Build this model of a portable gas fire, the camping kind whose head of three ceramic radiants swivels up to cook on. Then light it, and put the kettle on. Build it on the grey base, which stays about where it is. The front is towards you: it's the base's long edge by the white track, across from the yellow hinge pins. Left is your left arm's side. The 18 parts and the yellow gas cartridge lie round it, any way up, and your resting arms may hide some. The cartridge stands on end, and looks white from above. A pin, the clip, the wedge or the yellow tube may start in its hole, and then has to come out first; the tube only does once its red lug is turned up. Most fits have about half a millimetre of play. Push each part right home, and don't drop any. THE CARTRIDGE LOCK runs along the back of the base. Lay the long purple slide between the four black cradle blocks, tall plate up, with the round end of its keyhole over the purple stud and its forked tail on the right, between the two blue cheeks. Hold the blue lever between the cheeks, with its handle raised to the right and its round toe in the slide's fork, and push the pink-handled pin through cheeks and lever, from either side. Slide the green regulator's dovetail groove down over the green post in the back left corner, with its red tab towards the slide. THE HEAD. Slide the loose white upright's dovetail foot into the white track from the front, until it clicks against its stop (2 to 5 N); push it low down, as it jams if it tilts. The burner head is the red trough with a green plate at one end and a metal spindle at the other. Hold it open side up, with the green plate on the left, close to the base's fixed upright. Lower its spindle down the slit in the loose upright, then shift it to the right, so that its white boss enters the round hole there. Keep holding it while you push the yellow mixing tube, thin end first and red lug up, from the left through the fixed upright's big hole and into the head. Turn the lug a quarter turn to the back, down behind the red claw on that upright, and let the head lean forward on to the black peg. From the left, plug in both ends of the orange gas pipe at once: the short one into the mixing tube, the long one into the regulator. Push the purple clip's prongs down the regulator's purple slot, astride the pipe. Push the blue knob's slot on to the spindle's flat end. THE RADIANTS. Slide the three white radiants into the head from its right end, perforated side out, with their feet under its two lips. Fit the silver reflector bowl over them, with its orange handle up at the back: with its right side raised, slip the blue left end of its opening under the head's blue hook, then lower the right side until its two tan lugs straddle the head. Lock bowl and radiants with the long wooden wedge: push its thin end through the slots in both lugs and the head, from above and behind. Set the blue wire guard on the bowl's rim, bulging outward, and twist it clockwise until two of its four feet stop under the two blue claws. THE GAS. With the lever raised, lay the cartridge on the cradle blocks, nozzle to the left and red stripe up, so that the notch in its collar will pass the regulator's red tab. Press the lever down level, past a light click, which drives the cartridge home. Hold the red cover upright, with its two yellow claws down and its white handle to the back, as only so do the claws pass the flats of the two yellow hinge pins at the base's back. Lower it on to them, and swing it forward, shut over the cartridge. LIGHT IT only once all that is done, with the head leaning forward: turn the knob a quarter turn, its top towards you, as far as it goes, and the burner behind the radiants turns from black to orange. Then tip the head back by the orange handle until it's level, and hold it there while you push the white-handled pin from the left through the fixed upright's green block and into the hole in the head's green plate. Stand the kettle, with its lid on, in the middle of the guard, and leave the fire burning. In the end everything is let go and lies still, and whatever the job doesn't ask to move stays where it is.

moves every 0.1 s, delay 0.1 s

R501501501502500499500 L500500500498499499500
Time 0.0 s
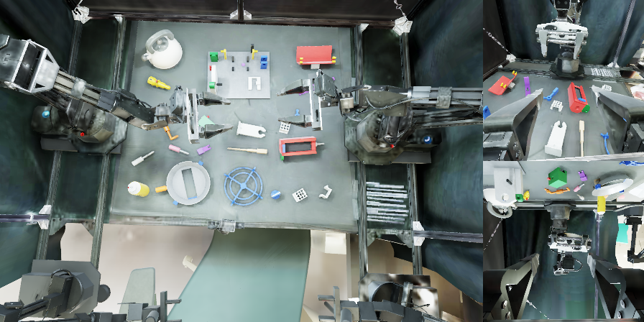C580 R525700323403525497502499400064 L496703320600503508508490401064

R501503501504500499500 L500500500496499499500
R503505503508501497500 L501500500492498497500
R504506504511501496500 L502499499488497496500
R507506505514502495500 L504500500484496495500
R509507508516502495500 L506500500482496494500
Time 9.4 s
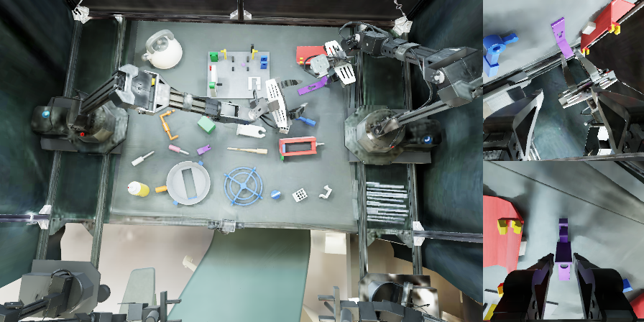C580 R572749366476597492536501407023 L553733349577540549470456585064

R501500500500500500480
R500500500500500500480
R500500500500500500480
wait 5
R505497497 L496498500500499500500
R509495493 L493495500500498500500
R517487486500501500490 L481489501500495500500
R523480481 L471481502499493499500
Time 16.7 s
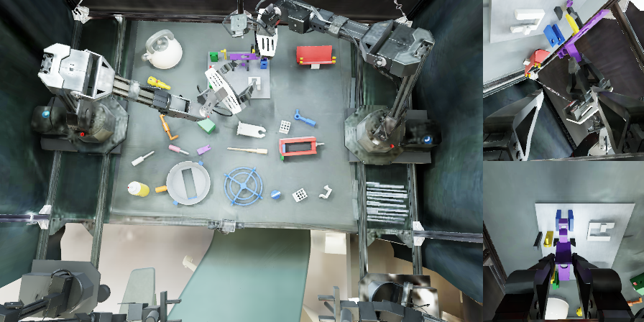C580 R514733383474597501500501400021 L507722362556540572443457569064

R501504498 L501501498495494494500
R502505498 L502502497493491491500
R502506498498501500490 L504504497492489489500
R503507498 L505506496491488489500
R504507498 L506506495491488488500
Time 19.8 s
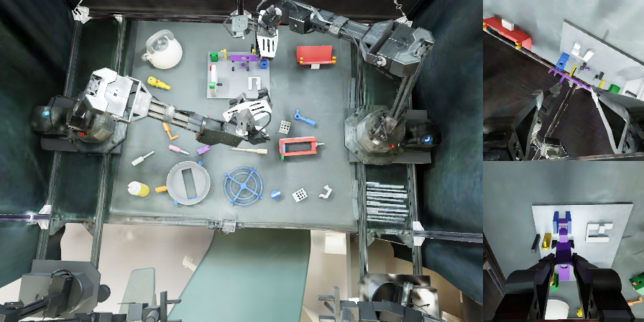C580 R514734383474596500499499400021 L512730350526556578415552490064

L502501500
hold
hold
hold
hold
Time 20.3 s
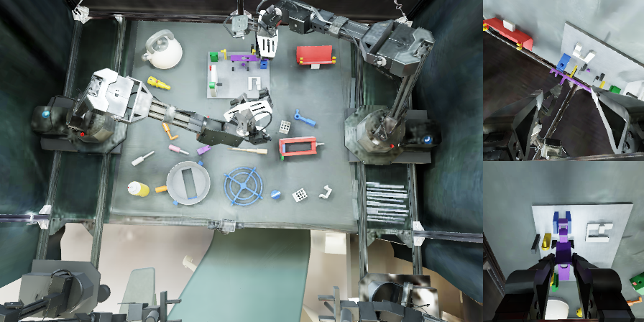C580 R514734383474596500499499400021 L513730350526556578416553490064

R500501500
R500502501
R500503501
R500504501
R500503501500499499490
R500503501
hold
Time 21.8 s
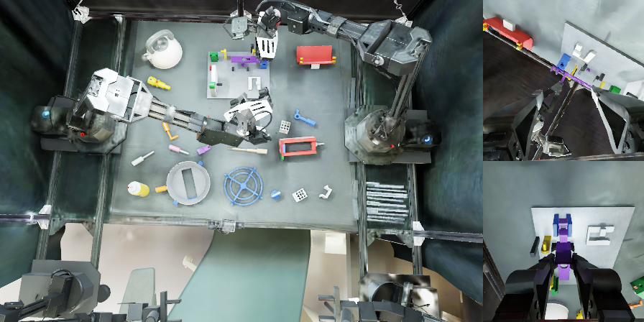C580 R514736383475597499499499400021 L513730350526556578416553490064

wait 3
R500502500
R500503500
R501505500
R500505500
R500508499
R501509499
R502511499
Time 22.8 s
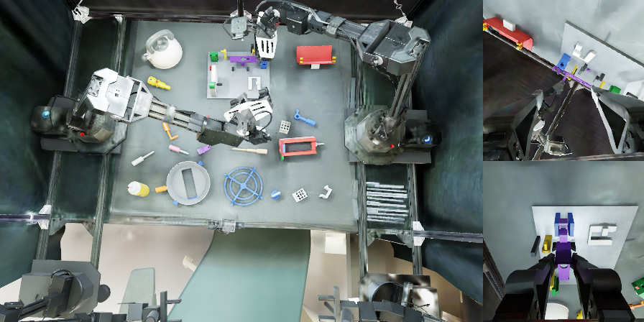C580 R513737383474597499500499400021 L513730350526556578416553490064

R503513499
R504513500
R504513499
R504513500500501500490
R504512499
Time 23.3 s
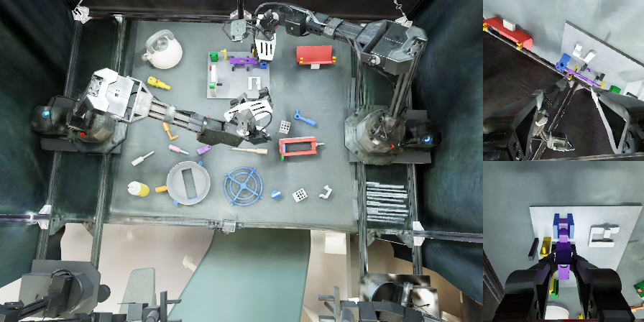C580 R513740383474596499499499400021 L513730350526556578416553490064

R504512500
R505513499
R504512499
R504511500
R505512500
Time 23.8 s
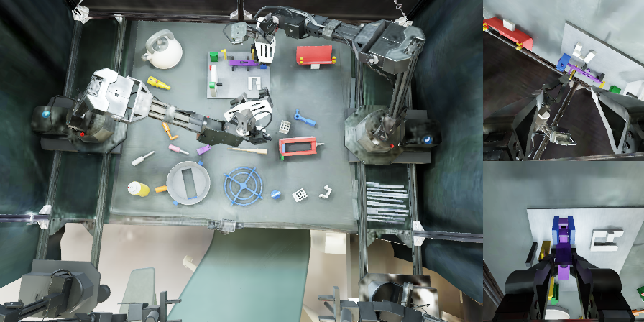C580 R513743383473596500499499400021 L513730350526556578416553490064

R504511499
R504510500
R504510499
R505509499
R505509499
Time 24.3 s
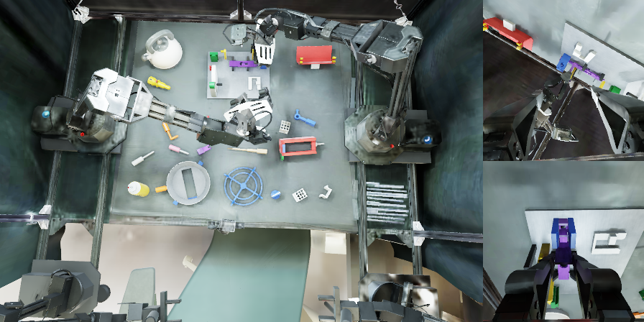C580 R513745383472596500499499400021 L513730350526556578416553490064

R506508499
R500500500500500500490
R500500500
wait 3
R500502500
R501502500
R501502499500499499490
R502503499
R502503499
R503503499
R504503499
R505503499
R506503499
R507503499
R508504499
R508503499
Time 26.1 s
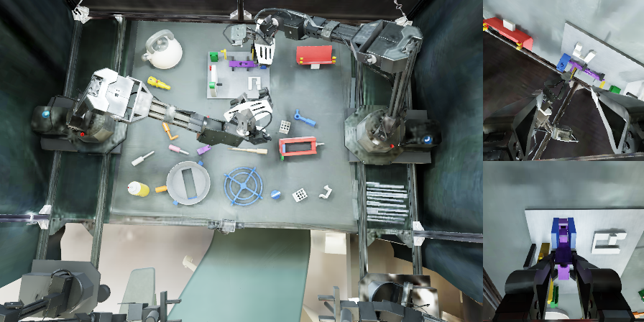C580 R512745383472596500499499400021 L513730350526556578416553490064

R509503500
R509502500
R509503500
R508502500
R508503499
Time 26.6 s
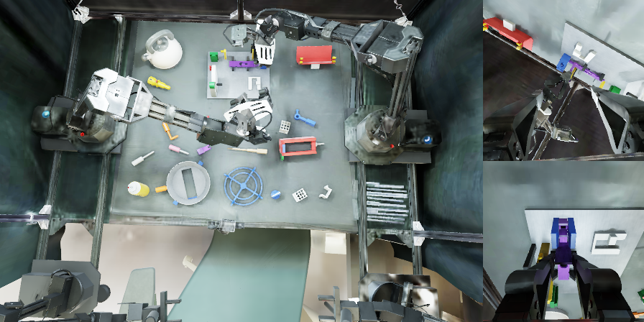C580 R512746383472596500500500400021 L513730350526556578416553490064

R508502499
R507502500
R505501500
R503501500
hold
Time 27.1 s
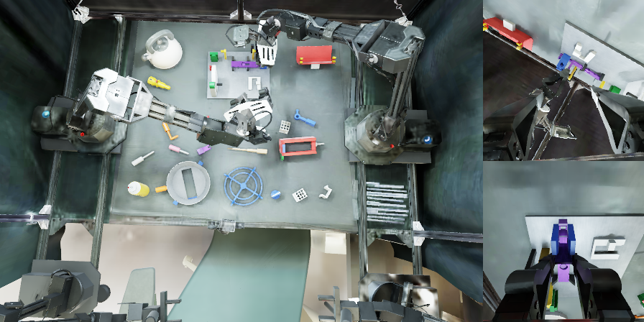C580 R515746383473596500500500400021 L513730350526556578416553490064

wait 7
R501500500
R500501500
hold
R499503500
R499504500
R498505500
R498505500
R498506500
R498506500
R498505500
R498505500
R498505500
R498505499
R498504499
R500500500
hold
hold
hold
R499500500500500500516
R499500500500500500516
R499500500500500500513
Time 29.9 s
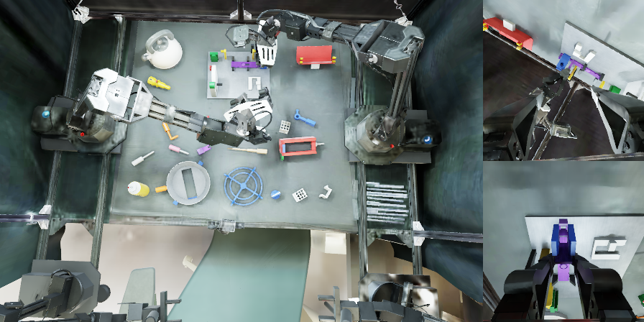C580 R515747383473596499500499400028 L513730350526556578416553490064

R498498501
R498498501
R499499501
R499499501
R499499501
R499499501
R499499501
R499499501
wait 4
R500495500 L502499498500502500500
R501492500 L503499497500504500500
R505484498500501501500 L511500490500510501500
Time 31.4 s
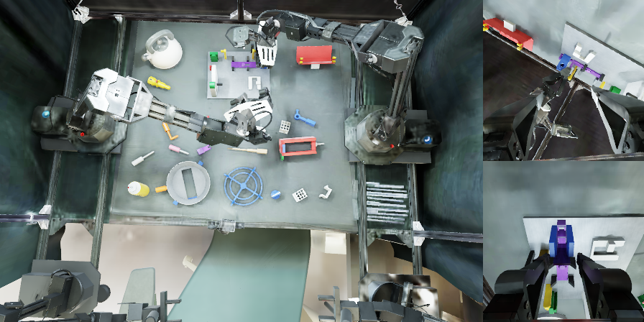C580 R515747383473596499500499400035 L513730350527557578416553490064

R508476497500503502500 L517498484500515502500
R514473490500505503500 L523497476500518502500
R520478481500506502500 L528496470500519502500
R519483480500505502500 L526494472500516501500
R521489474500505502500 L528495471500516500500
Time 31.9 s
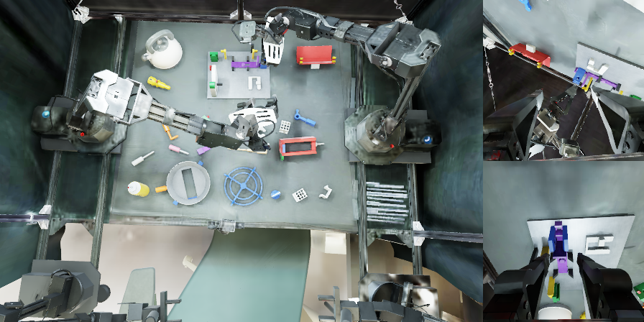C580 R519739381471596502494501400036 L521731343541558570414550508064

R526495468499506502500 L529498471500516501500
R524497466500506502500 L528499472499515501500
R524500464500505502500 L523500477499514501500
R525503462500504502500 L520499478499514501500
R525504464499503501500 L517499482500512501500
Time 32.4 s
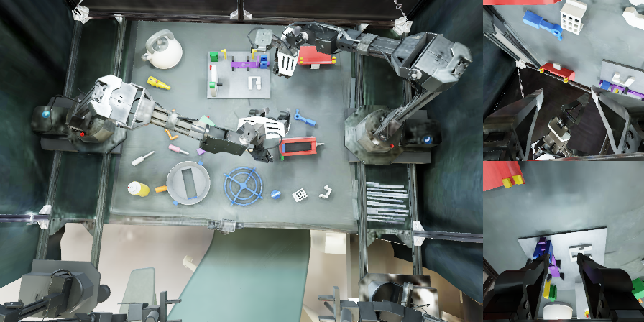C580 R529737371468594507483502401036 L532730333554559560417549527064

R526506464499503501500 L512499486500509500500
R527508463499503501500 L508499490499507500500
R525509465499503501500 L506499493499506500500
R526509465499503500500 L503499495500504500500
R528511463499503500500 L501499496
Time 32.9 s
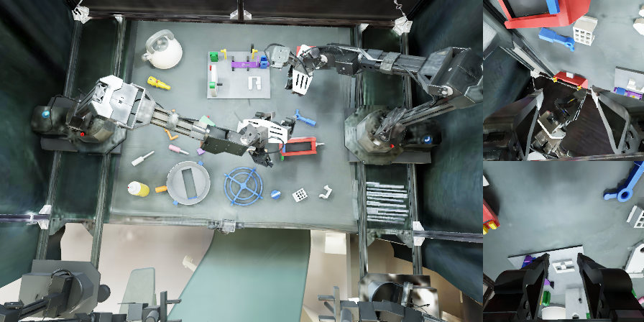C580 R538738359465593510477502403036 L536730329560560553420548535064

R527511465499502500500 L499499498
R527511465499502500500 L499499498
R529513464499503500500 L499499498
R527513466499503500500 L499499498
R527513466500502500500 L499499498
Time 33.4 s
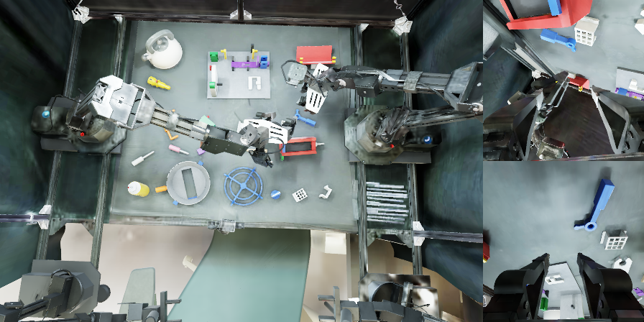C580 R549741347463592513469501405036 L537730328561560552421549536064

R527513469500503499500 L499499498
R525513471500502499500 L499498499
R520512478 L500497500
R518511482500500498500 L500497500
R517511484500502498500 L500497500
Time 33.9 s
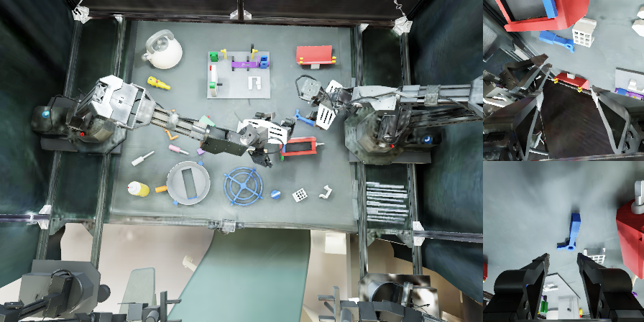C580 R557743335460590516462500408036 L536730328560560552420548537064

R515511485 L500497500
R514511487500500497500
R514510489
R513509490500500497500
R512509493500500497500
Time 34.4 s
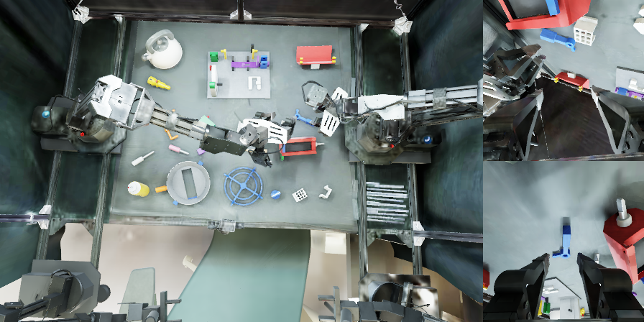C580 R560744331459590518458499409036 L536730328561560552421548537064

R511509493500500497500
R512509493500501497500
R511509493501501497500
R510509495501499496500
R509508497501498496500
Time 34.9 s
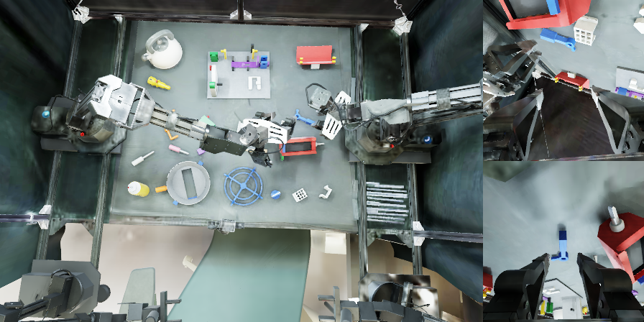C580 R561745328458589519455498411036 L536730328561560552421548537064

R509508498500499496500
R508508498500499496500
R508508498500499496500
R506507498500499496500
R504505498
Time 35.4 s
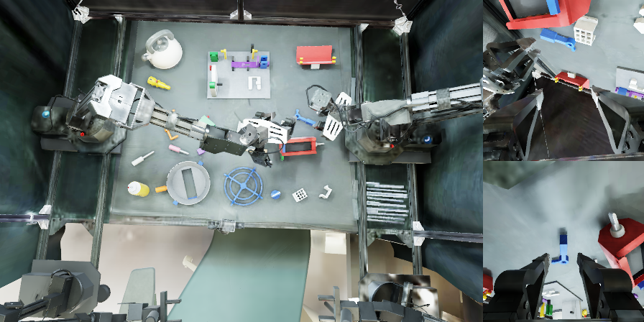C580 R563746328459589519455499411036 L536730328561560552421548537064

R502503499
hold
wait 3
R500501501
R499504501
R498509502
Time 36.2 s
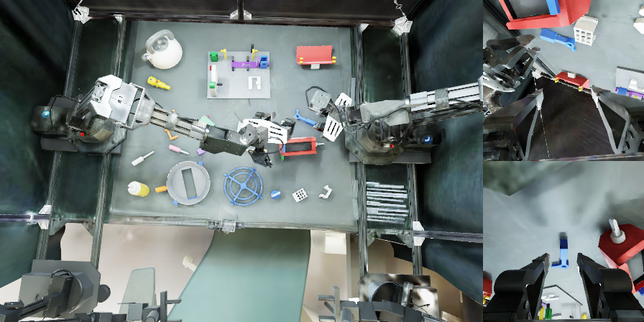C580 R564747328462590519456500410036 L536730328561560552421548537064

R496512503
R495513504
R496512504
R497510503
R498508503
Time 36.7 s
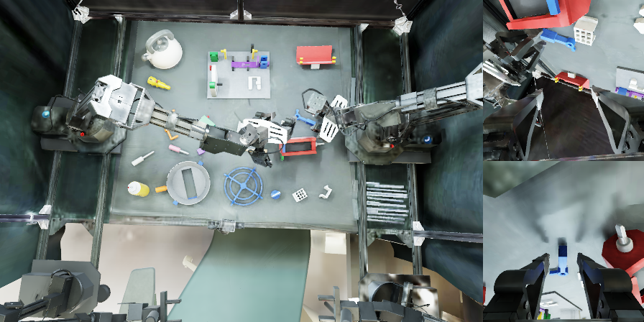C580 R562752328462590519456500410036 L536730328561560552421548537064

R498507503501500500491
R497507504501501500491
R498507503501500500495
R498504503
R499503502
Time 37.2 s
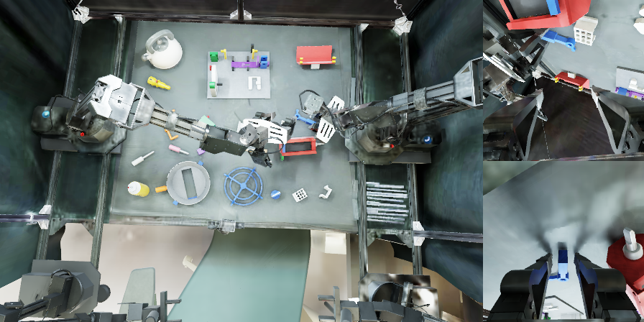C580 R561755329462590519456501410027 L536730328561560552421548537064

R500502502
R501501502
R501500502
R502501502
R501501502
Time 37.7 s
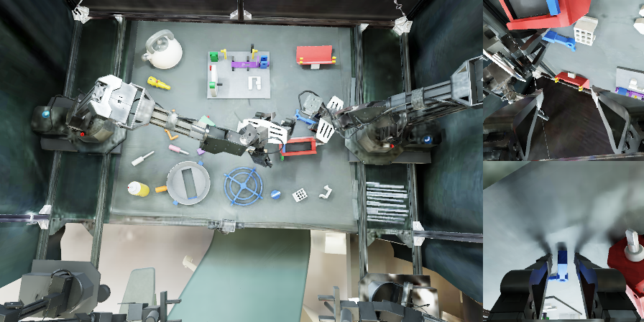C580 R560756329461590519457501410027 L536730328561560552421548537064

R501500502
hold
hold
hold
hold
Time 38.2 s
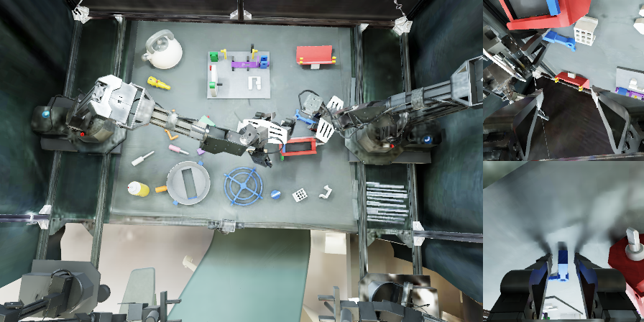C580 R560756329461590519456500410027 L536730328561560552421548537064

R501500501500500500473
R501500501500500500473
R501500501500501500486
R500500501500500500490
R500500500500500500490
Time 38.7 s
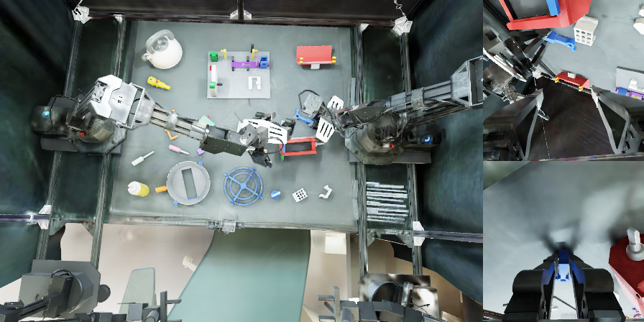C580 R560756329461590519456500410011 L536730328561560552421548537064

R500500500500500500490
hold
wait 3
L500501500501501501500
L500502500502503501500
L498503502505507503500
